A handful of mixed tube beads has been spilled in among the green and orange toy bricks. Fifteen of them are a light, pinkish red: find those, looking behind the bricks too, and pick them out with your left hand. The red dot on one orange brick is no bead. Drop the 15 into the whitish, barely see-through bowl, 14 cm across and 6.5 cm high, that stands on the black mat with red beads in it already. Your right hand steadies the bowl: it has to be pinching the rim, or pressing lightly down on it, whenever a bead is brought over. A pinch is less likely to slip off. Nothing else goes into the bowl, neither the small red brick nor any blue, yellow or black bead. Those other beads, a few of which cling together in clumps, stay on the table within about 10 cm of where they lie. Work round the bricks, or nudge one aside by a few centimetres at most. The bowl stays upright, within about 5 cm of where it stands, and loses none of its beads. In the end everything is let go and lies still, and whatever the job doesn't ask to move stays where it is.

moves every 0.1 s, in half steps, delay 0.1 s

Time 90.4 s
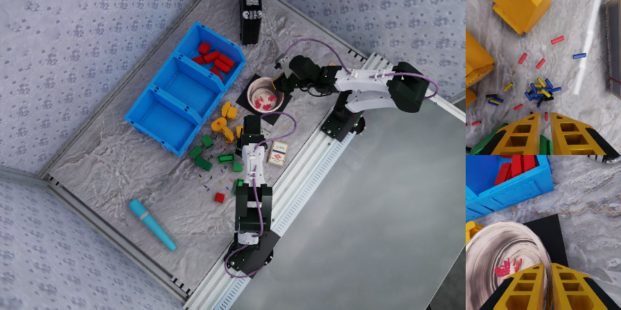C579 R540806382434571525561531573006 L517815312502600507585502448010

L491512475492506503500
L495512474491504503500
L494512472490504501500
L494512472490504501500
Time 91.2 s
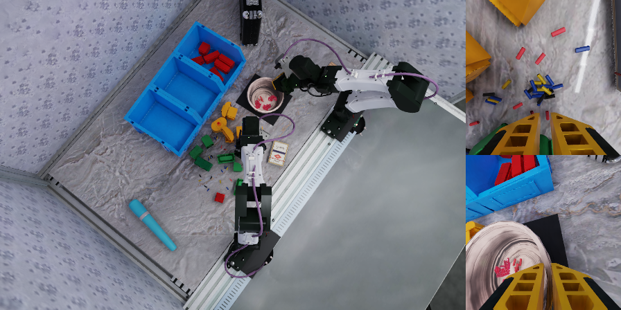C579 R540806382434571525562531573006 L516816311501600505584502446010

L499498492
L499496496
L501496496
L501496496
L501496496
L501496497
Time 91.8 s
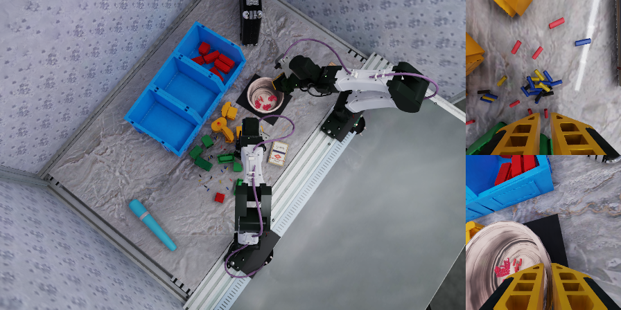C579 R540806382435571525562531573006 L516817310501600504584502446010

L502496499
L500496500
L501496502
L501496502
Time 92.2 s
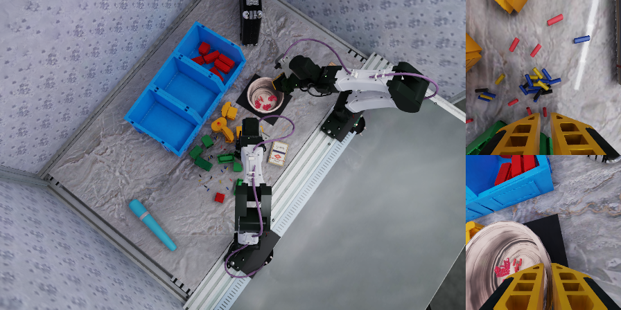C579 R540806382435571526562531573006 L516816309501600503584501446010

L501496502
L501496502
L501496502
L501496502
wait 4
L499510498496494499500
L497520497491486499500
L496524495489488500500
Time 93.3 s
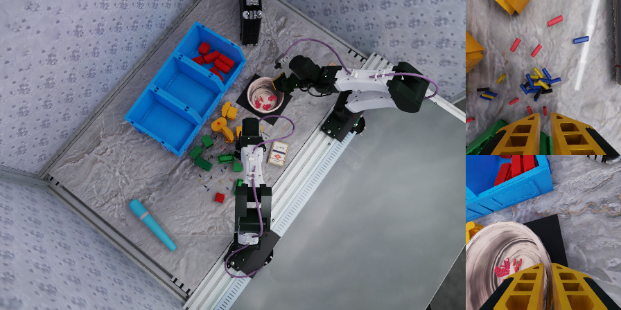C579 R540806382435571526562531572006 L516816309501600504585501447010

L498528494489490500500
L498532494487494500500
L498532494489494500500
L497528497489496500500
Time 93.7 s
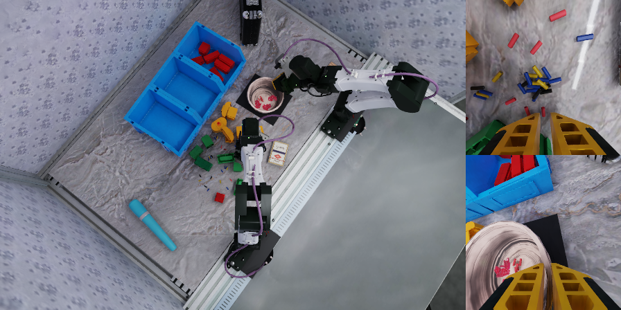C579 R540806382435571526562531572006 L516817309501600501586500449010

L497522499491496499500
L497520499494496500500
L497518499494496500500
L498518501494496500500
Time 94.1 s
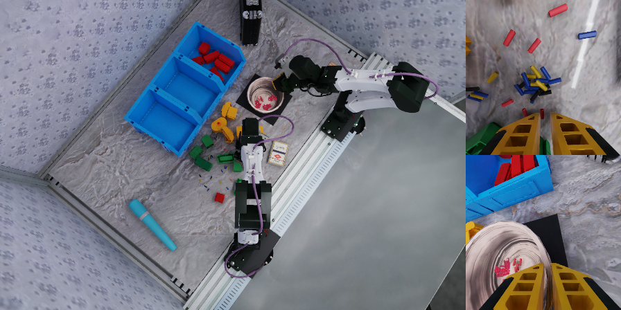C579 R540806382435571526562531572006 L516818308500600500586499450010

L498516501
L498508505
L498504505
L498504505
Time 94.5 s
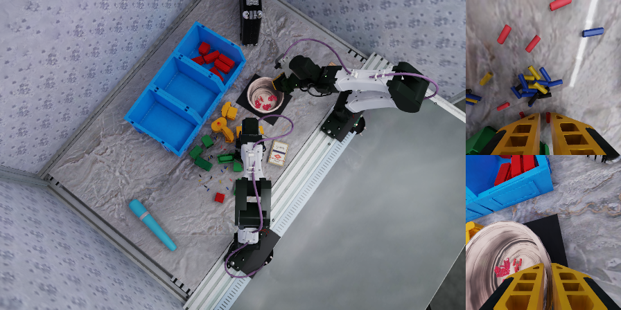C579 R540806382435571526562531572006 L515820308500600497587498450010

L499504503
L499504503
L499504503
L499504503500500500491
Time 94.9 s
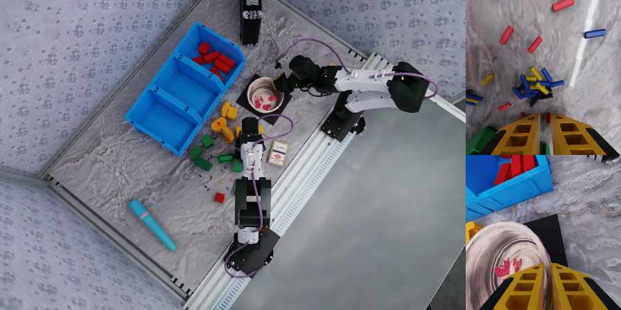C579 R540806382435571526562531572006 L515820308500600497587498451010

L499504503500500500491
L504504499
L504504499
L504504499
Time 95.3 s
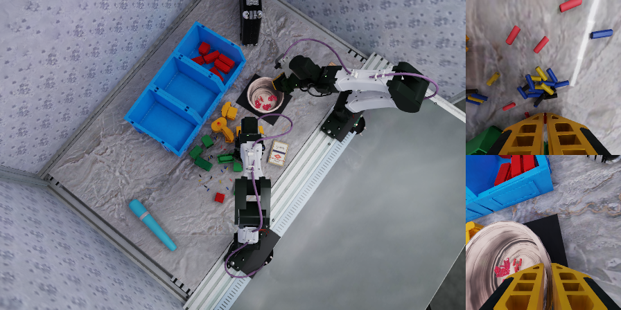C579 R540806382435571526562531572006 L515820308500600497587499451002

L504474499512502498499
L504444501523502498499
L507404521538502499499
L512366547552504498499
L513388542544504497499
L513426530529504498499
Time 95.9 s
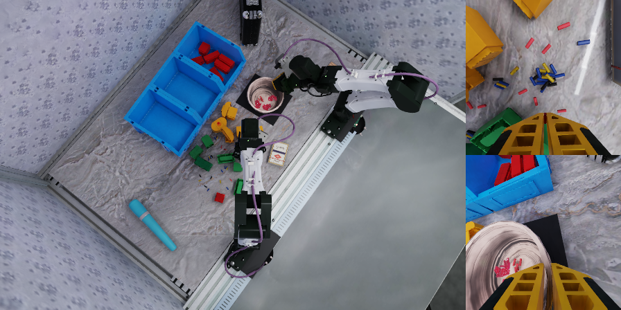C579 R540806382435571526562531572006 L514810311500599511587506452002

L510460516516504498499
L510472511512504498499
L510472511512504498499
L510472511512504498499
L510472509512504498499
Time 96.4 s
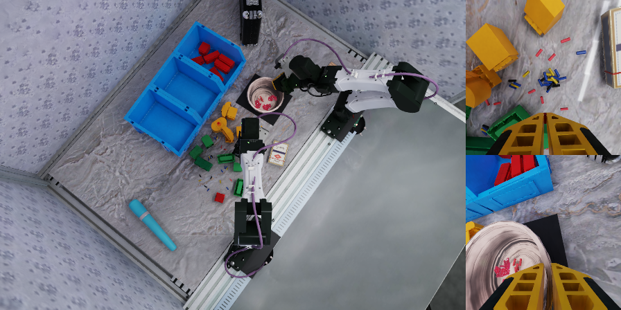C579 R540806382435571526562531572006 L514806312500599516587508452002

L510476509510504499499
L508484506506504498499
L508496504
L505498502
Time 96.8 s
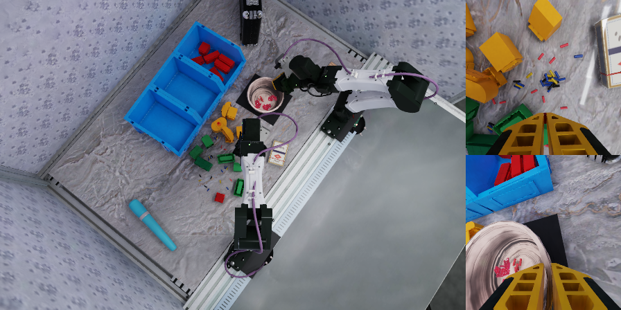C579 R540806382435571526562531572006 L515803313500598520587510452002

L503498503
L503500503
hold
hold
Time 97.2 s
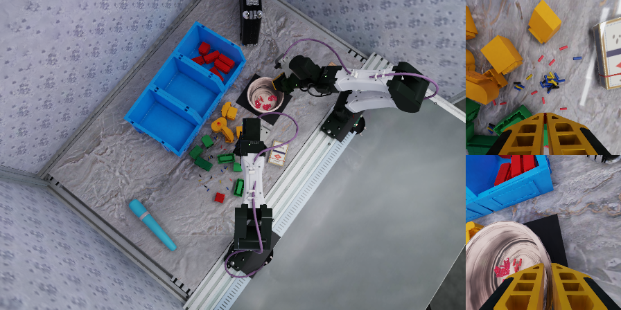C579 R540806382435571526562531572006 L515803314501598521587510452002

hold
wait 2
L504500518501500502499
L508496535503502501499
L518494576504476492499
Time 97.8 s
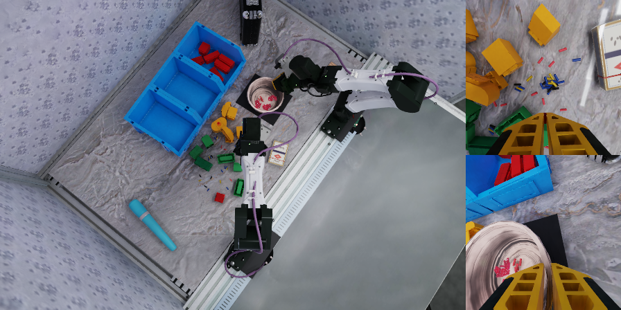C579 R540806382435571526562531572006 L516801315501597522587510451002

L521498603503450484499
L525502614500412470499
L527504607497386461499
L526508603496368453499
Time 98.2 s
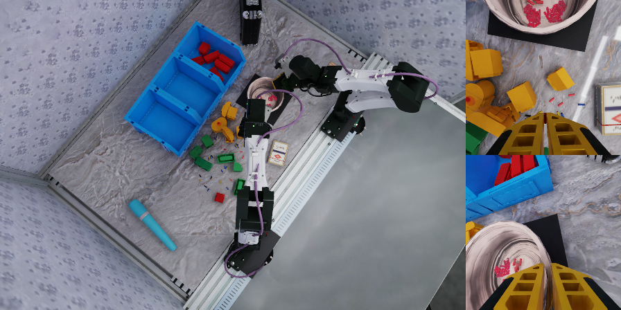C579 R540806382435571526562531572006 L520798334503596529596506472002

L527512601492362448499
L528522603493382451499
L527526607496402459499
L526538593496436472499
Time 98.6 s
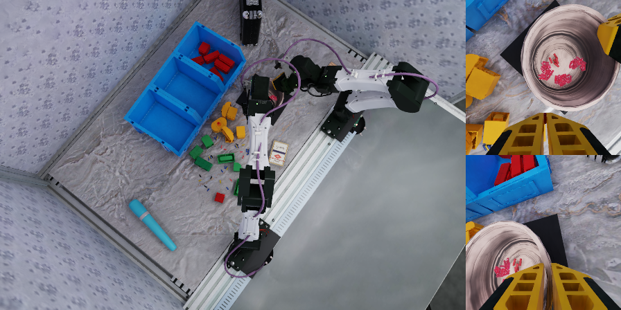C579 R540806382435571526562531572006 L524796354507593535595483528002

L522544579498462482499
L513552548495478491499
L506556528492486494499
L501548508490490497499
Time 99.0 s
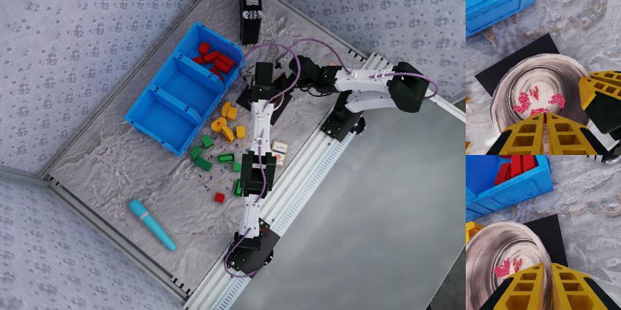C579 R540806382435571526562531572006 L528799368509591540586473543002

L499538503491492499499
L497532499492494501499
L497528499492494501499
L497532497492494501499
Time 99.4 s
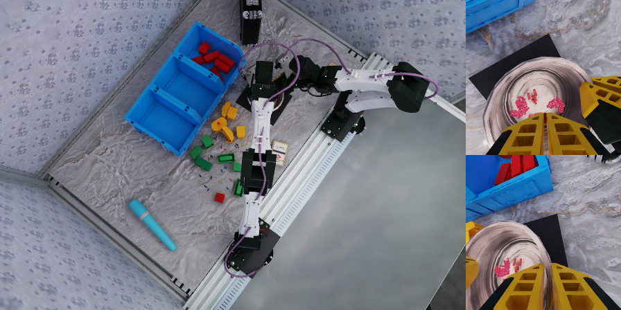C579 R540806382435571526562531572006 L529800369509592539585472545002

L496536495492494501499
L497534492492496501499
L495522493494496502499
L496512495
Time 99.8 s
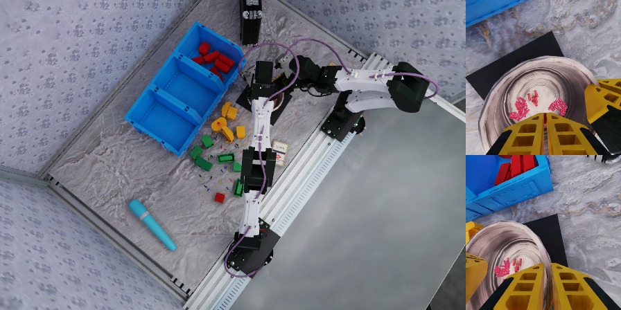C579 R540806382435571526562531572006 L529803369509592537584473547002

L496508495
L498508494
L498508494
L496506495
